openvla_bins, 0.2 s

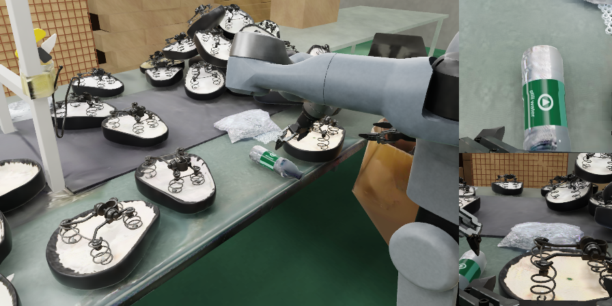R 443 -76 1122, -70 -13 71, 69 -37 62, 103. L 192 -26 1159, -31 55 78, 80 -30 52, 102. Camera 661, 1 -87 -49

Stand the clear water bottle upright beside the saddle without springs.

128 128 128 128 128 128 255 126 132 129 126 123 127 255
